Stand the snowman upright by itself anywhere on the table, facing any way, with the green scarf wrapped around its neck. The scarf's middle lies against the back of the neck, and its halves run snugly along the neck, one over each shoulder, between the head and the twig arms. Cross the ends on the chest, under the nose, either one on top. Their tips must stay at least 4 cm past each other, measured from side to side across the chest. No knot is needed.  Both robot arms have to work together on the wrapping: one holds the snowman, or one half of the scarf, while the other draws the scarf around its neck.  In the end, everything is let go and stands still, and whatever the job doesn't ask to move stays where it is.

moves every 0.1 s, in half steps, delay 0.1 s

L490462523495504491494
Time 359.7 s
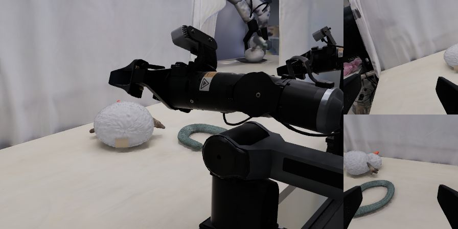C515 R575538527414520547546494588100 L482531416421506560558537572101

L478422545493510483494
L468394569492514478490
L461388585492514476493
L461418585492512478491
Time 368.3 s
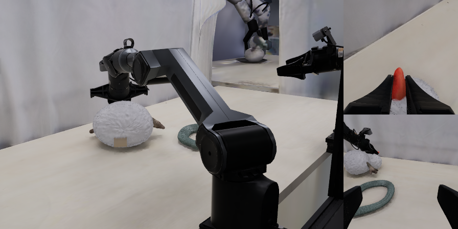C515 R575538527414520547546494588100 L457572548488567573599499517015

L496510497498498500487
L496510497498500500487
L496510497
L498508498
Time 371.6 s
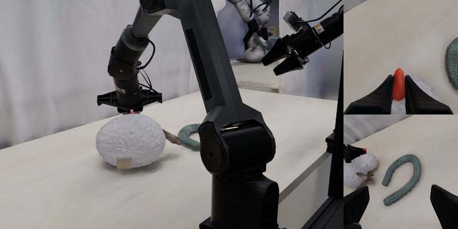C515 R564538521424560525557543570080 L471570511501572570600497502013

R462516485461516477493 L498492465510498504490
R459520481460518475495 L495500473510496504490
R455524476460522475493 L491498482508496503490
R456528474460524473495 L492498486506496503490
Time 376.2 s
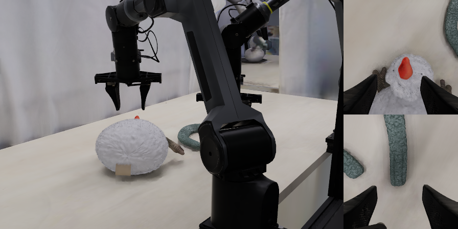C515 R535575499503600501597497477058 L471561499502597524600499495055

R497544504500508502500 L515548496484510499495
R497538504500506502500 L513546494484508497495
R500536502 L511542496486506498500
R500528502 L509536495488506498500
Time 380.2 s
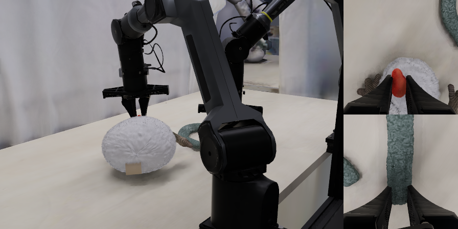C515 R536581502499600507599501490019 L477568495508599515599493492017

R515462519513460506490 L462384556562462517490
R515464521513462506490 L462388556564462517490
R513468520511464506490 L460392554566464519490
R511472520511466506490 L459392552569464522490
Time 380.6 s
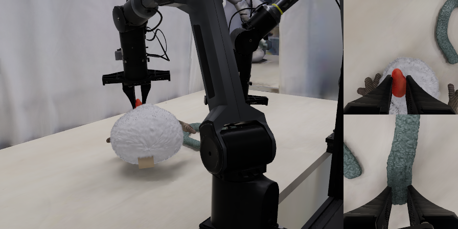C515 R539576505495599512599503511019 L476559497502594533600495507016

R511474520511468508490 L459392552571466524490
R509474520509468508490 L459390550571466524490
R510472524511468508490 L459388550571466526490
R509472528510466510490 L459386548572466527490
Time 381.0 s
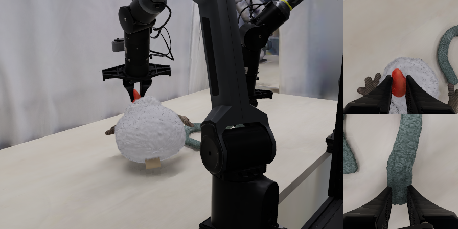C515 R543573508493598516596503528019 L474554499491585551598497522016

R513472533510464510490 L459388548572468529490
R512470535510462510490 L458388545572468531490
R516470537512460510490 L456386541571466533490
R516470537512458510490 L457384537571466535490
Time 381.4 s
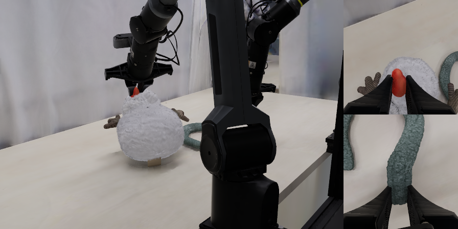C515 R546570513487597518589503546019 L473551502477571566594499534016

R517472540512458510490 L455382535571466537490
R517472542512458510490 L454380531570466541490
R519472542514460513490 L453382524570468543490
R517472540514460513490 L456392521570468543490
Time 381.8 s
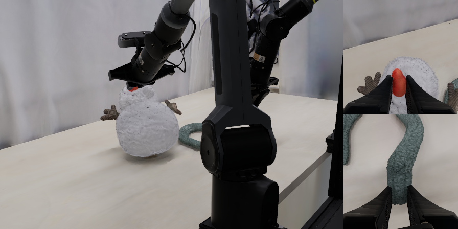C515 R551567520480596520577503564019 L471548506461552576589500546016

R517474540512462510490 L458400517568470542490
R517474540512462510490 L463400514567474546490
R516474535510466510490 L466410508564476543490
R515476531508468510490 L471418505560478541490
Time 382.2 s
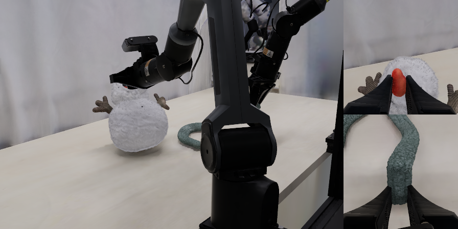C515 R556564526474594520562500578019 L467545509445527579582502557009

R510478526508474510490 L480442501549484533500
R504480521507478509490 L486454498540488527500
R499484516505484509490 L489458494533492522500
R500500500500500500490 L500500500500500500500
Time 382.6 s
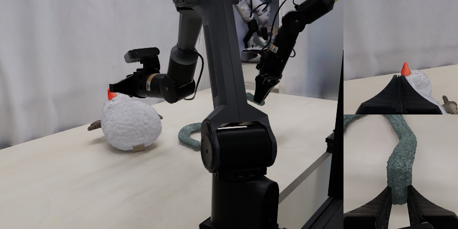C515 R560562531469593519551499586019 L465549510438512578578502562000

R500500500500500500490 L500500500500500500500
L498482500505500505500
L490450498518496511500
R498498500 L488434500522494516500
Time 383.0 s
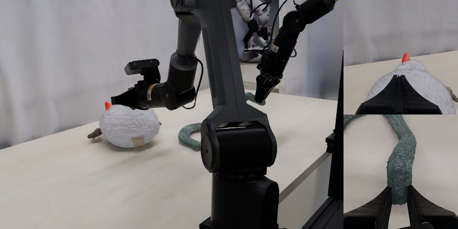C515 R560563531469593518550499587019 L466558510441522577580503560000

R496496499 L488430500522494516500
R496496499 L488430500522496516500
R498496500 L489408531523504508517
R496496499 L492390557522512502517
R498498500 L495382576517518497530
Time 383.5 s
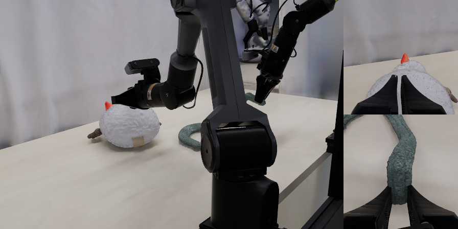C515 R560563531470593518550499587019 L467556512442522579581501559010

R498498500 L493386578511520494519
L490400567505518493527
L486410558501516494519
L482424548497512495520
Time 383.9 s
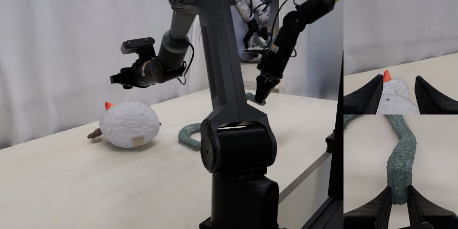C515 R560563531470593518550499587019 L468546525454528585587495549047

L477432541492510497511
L468452533488506498506
L461470526482504497500
L453492516480504497500
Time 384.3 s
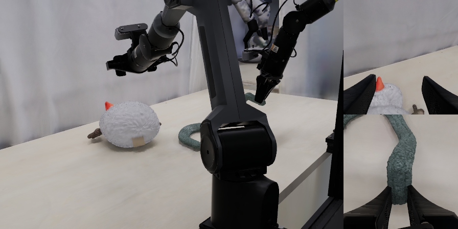C515 R560563531470593518550499587019 L466542531463540584590494543062

L462490510488498500500
L461490505490492500500
L464482506493490503500
L462480506495490505500
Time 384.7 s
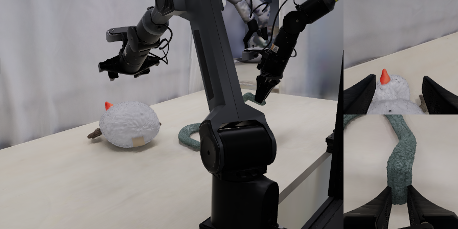C515 R560563531469593518550499587019 L462547531466553578591496542062

L466480506497494506500
L472480509499496504500
L474478510501498504500
L474474510503498505500
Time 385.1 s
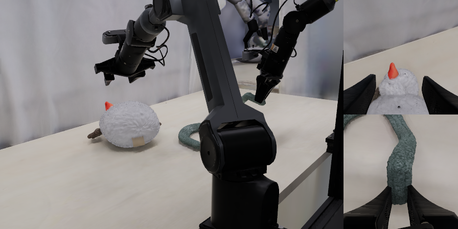C515 R560563531469593518550499587019 L459550530464561570589499545062

L476472510505498505500
L476472510505498505500
L476472510505498505500
L480468513509500508500
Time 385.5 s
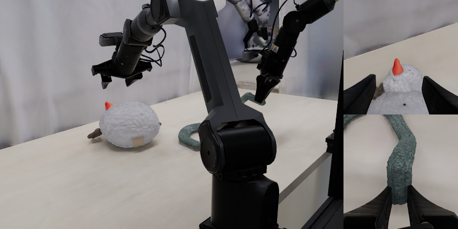C515 R560563531469593518550499587019 L457552529464566566588501547062

L483464513513500508500
L485460516515502509500
L487460516515502509500
L487460516515502509500
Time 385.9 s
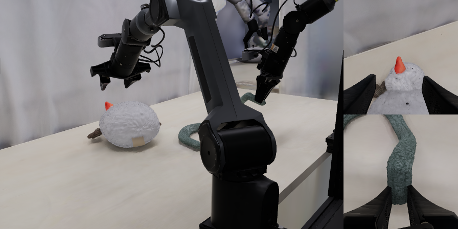C515 R560563531469593518550499587019 L456553529464567565588502547062

L487460516515500507500
L487462516515500507500
L492468513511500506500
L496478510508500503500
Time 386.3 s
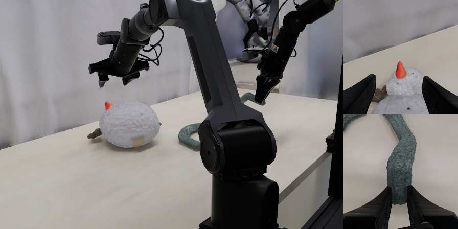C515 R560563531469593519550499587019 L454550530463563568588502547062

L499486504
L500492502
L500496500
hold
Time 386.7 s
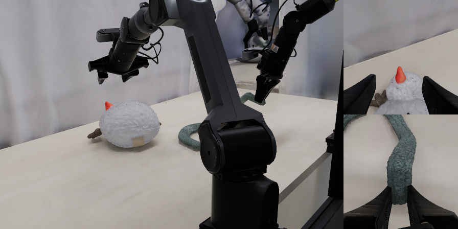C515 R560563531469593519550499587019 L454549531463562569588502547062

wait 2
R498496502502498502490 L496522510494498497496
R495494503 L493548519491494494500
R495492503501494504490 L492574525486492489492
R495492505503494505490 L492598523480490486494
R495490505503494505490 L495602519480492486492
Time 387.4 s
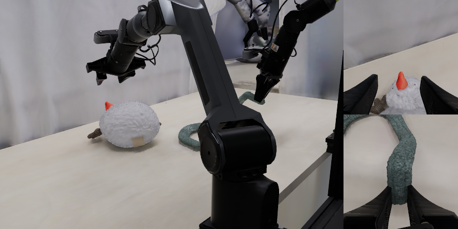C515 R560562531468593519548499588019 L451552534461563567587501550055

R497492506503496505490 L499588518482494489494
R499496504 L502566513485496491500
R499498504 L502554511489498494500
L502548511491498494500
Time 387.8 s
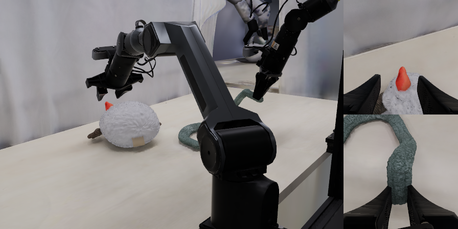C515 R559560531465592519546499589019 L450563537462570561585501552049

R502500502 L502544511493498495500
L503542507493498495500
L505540505493500495500
L505538505495500495500
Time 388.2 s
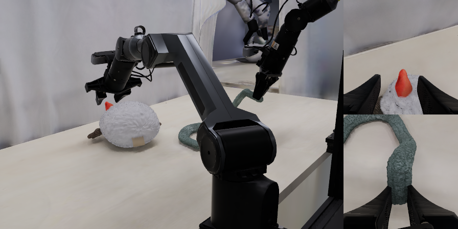C515 R559560532465592519546499589019 L448566540462570560585501553049

L503536505494500497500
L506534503495500495500
L506534501495500495500
L506534501493500495500
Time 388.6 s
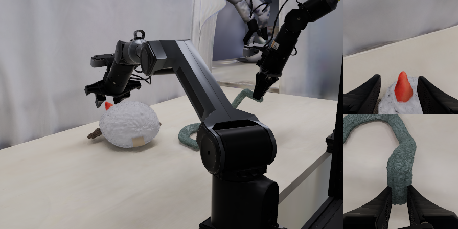C515 R559560532465592519546499589019 L448569541462570560585501553049

L506530499494500497500
L507526497492500497500
L507524495494500497460
L509524495494500497460
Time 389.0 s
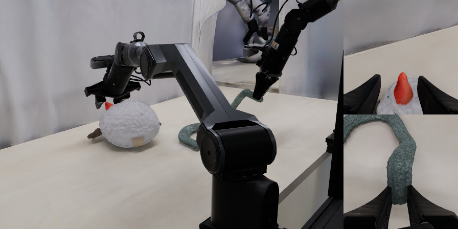C515 R559560532465592519546499589019 L448569542462570560585500553035

L509524495495500495466
L509524495494500497485
L507522495494502497495
L507522495494500497495
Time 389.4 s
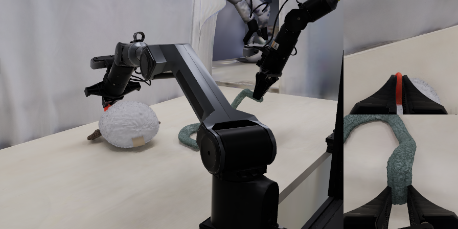C515 R559560532465592519546499589019 L448570541462571560585501553007

L507520497494500497495
L507518497
L505516497
L505516497
L505514497
L503512496
L503512496
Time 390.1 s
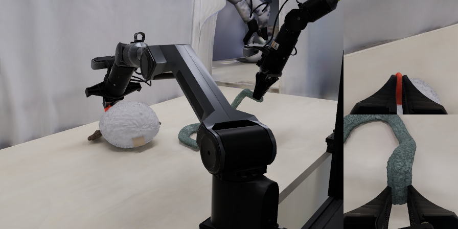C515 R559560532465592519546499589019 L448570541462571559585501553006

L500510498
L500508498
L500506498
L500506498
L500506498
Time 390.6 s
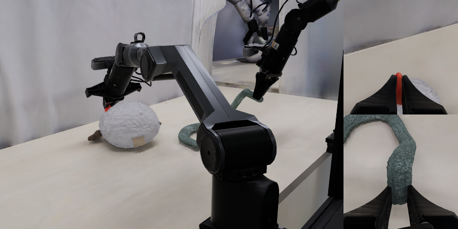C515 R559560532465592519546499589019 L448570542462571559585501553006

L500506498
L500504498
L500506498
L500506498
L500504498
L500504498
L500504498500500500527
L500504498500500500527
L500504498500500500519
L497490504
L497488504
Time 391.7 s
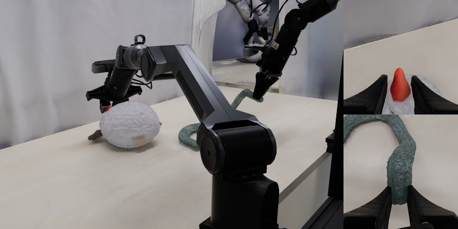C515 R559560532465592519546499589019 L449573541463573558585501553031

L497488504
L497488504
L500490500500500500500
L503494494
L503494492498500498500
L503496492
L503496496498500500469
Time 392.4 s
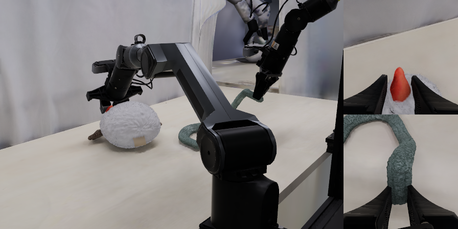C515 R559560532465592519546499589019 L449573540463573557585501553031

L501496496498500500469
L499496496498500500482
L499496496500500500484
L499496496500500500484
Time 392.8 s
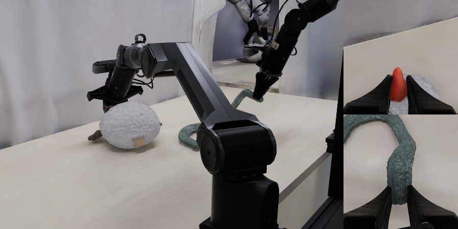C515 R559560532465592519546499589019 L450573540464574557585500553017

L498496498500500500484
L496496499
L496496499
L498496502
L500496502
L500496502
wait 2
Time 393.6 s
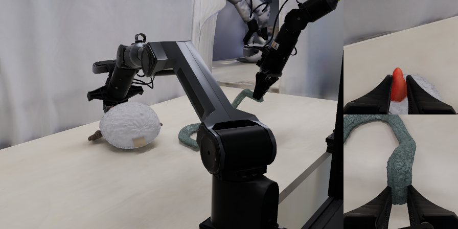C515 R559560532465592519546499589019 L450573539464574557585500553017

hold
hold
L509488485498504500490
L518478469498510500490
